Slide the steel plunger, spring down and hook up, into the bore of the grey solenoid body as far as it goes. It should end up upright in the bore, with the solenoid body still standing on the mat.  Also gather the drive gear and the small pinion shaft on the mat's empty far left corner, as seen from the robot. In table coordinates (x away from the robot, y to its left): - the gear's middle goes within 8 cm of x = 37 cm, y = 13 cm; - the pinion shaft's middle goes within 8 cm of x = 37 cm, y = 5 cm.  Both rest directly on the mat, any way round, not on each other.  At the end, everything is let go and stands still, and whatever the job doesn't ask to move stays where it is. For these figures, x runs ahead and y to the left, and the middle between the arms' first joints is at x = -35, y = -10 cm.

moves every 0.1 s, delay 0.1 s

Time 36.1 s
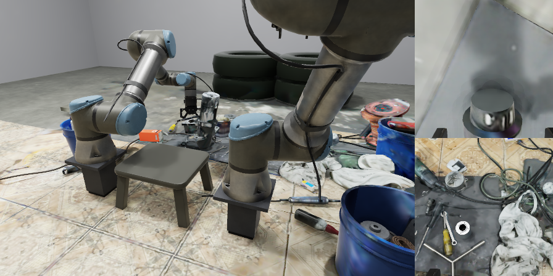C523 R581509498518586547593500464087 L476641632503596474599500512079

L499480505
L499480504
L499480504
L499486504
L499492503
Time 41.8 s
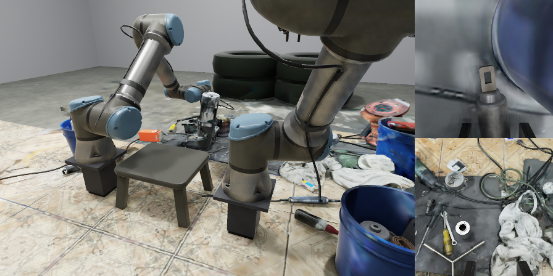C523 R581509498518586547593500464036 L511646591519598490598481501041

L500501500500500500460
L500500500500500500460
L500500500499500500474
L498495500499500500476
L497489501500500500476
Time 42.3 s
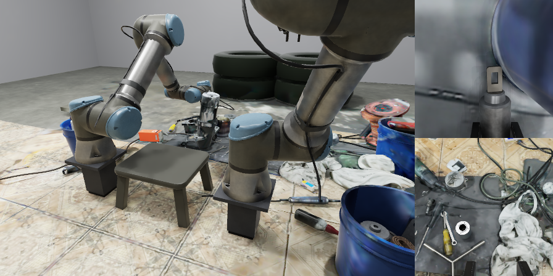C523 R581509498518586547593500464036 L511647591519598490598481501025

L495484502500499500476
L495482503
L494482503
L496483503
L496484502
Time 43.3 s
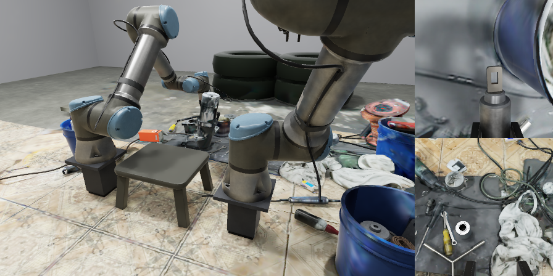C523 R581509498518586547593500464036 L508634592519598489598481502025

L496488502
L497489502
L497490502
L497490502
L497490502
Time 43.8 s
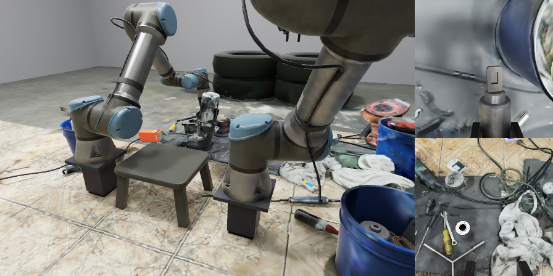C523 R581509498518586547593500464036 L506629593519598489598481502025

L498491502
L498492502
L498493501
L498493502
L498494502
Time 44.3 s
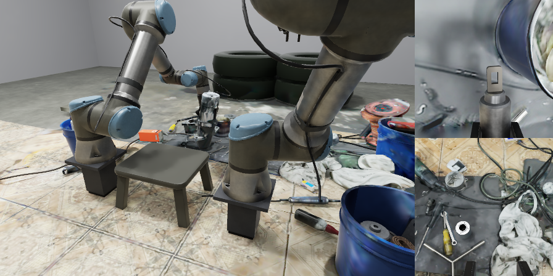C523 R581509498518586547593500464036 L506626593519598489598481502025

L498495501
L498495501
L498494501
L498495501
L499496501
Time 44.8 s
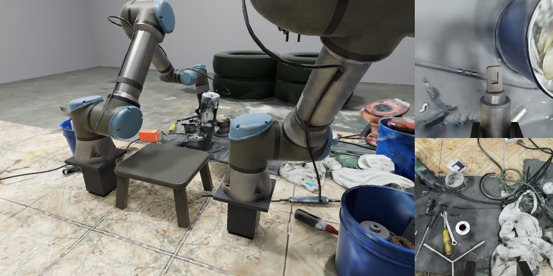C523 R581509498518586547593500464036 L505625593519598489598481502025

L499496501
L499496502
L499495502
L498495502
L498495502
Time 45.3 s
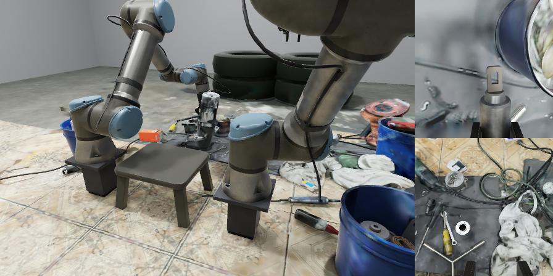C523 R581509498518586547593500464036 L505624593519598489598481502025

L498495502
L499496501
L499495501
L499496501
L499497501
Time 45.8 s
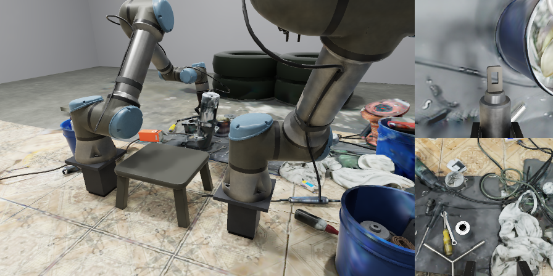C523 R581509498518586547593500464036 L504623593519598489598481502025

L499498501
L499498501
hold
hold
hold
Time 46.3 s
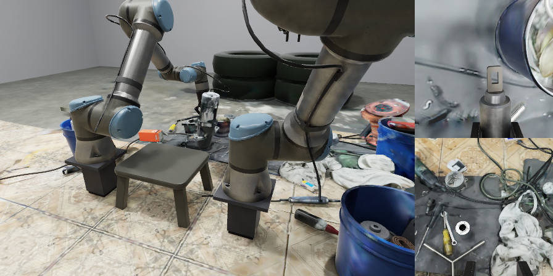C523 R581509498518586547593500464036 L504622594519598489598481502025

hold
L501500500500501500490
L502500500500503499490
L504499499500506497490
L507498498500508496490
L508497498500511494490
L510495497500513493490
L512494497501516491490
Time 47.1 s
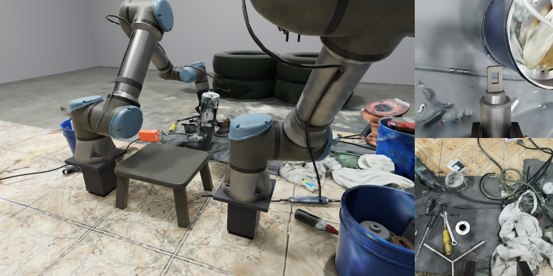C523 R581509498518586547593500464036 L506621593523596487597476491025

L514493497501518490490
L515491497502520489490
L516489497502521488490
L516490496503522487490
L517488497504523485490
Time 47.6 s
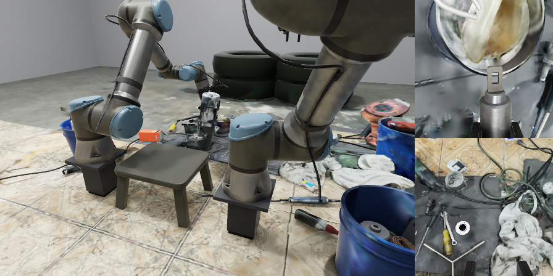C523 R581509498518586547593500464036 L512617591534592481584461463025

L517487497505523484490
L517485498506524483490
L517484498507524483490
L518483498508524482490
L518482498509523481490
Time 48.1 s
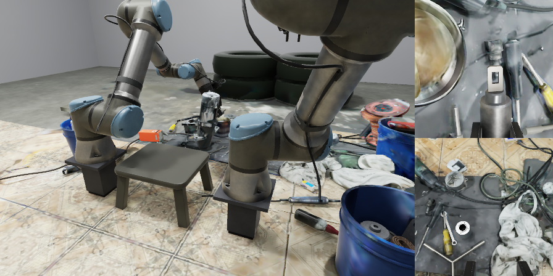C523 R581509498518586547593500464036 L520610590548584474553449432025

L517481499510523480490
L516481500511522480490
L515480500512521481490
L515480501512520481490
L514479501513519481490
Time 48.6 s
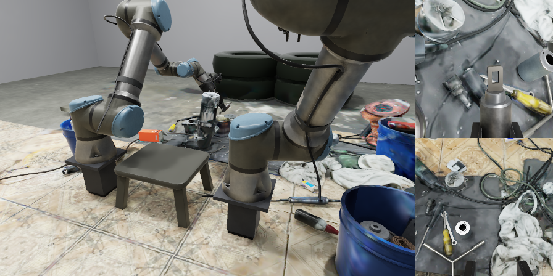C523 R581509498518586547593500464036 L527601589561572468510453412025

L513478503513517481490
L511481502513516482490
L510480503512514483490
L510481503512513484490
L509483503511511485490
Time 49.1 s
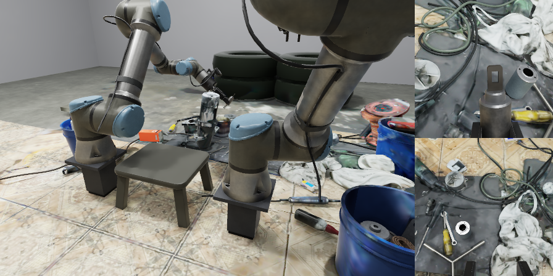C523 R581509498518586547593500464036 L532592590571560464475473407025

L508484503511510486490
L506487503510508488490
L505489503508506490490
L504491503507505492490
L503493502505504494490
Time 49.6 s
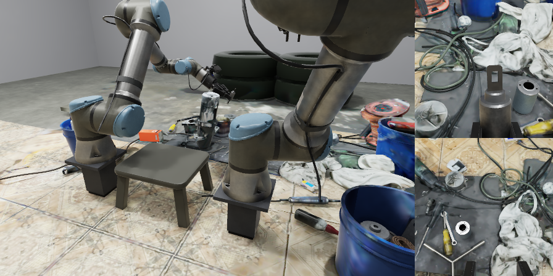C523 R581509498518586547593500464036 L535586591576553463460493409025

L502496501503502496490
L501498501
hold
hold
hold
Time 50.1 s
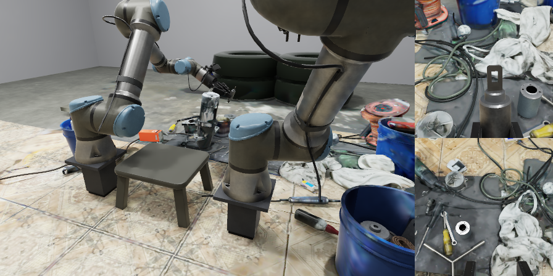C523 R581509498518586547593500465036 L536584592578550463457500410025

hold
R498500504
R494502517499499502500
R488505536497497505500
R481510556495495508500
R475517572494494510500
R469525585493494512500
R465535594492493514500
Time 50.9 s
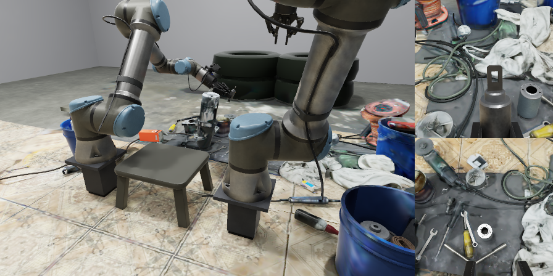C523 R574513519506590543595508470036 L536584592578550462457500410025

R461545598491493515500
R460556599491493515500
R459564595491494515500
R460571588491495515500
R461573577492496514500
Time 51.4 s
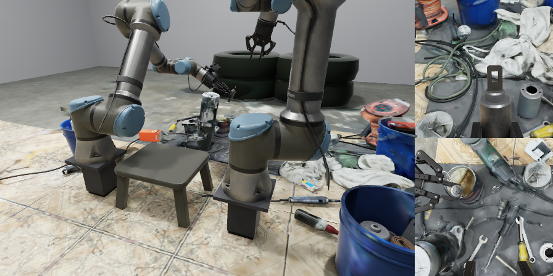C523 R558533558484594531594524477036 L536584592578550462457500410025

R465571565493496512500
R471563551494497510500
R478550537495497508500
R486532522497499505500
R493514510
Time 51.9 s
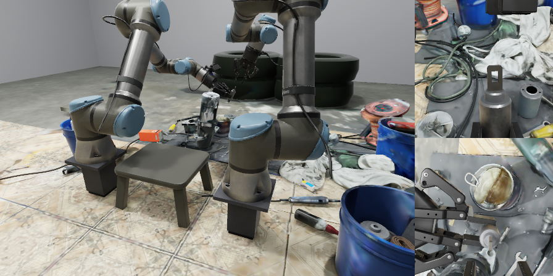C523 R543564587464592518590539478036 L536584592578550462457500410025

R498504503
hold
hold
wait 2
R498502502499501500490
R497505502498503501490
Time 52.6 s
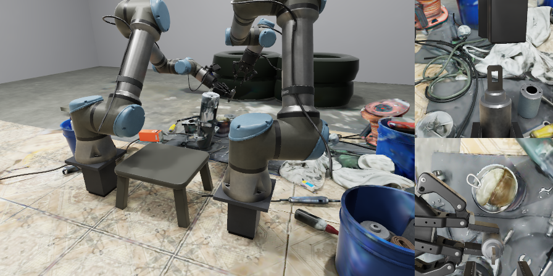C523 R542567589463591518589540478035 L536584592578550462457500410025

R497507502497504501491
R498507502497504501500
R498506502498503500500
R498505502498503500500
R499503500
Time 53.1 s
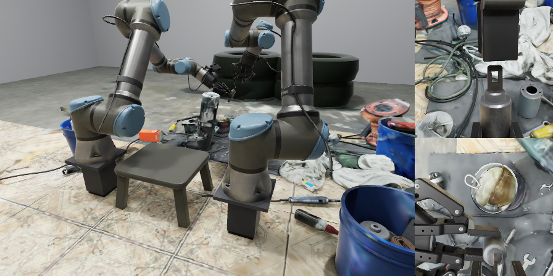C523 R541569590463592516587540472026 L536584592578550462457500410025

R499505499499501500496
R499503500
R499504500
R499505500
R499504500
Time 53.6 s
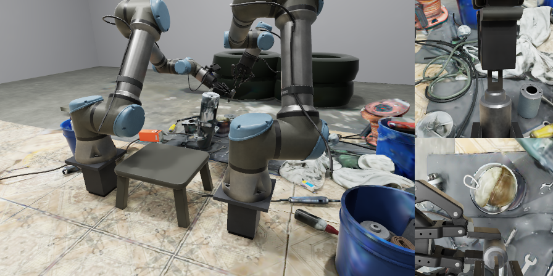C523 R540570590463592516587540471022 L536584592578550462457500410025

R499505500
R499504500
R499505500
R499504499
R499504499
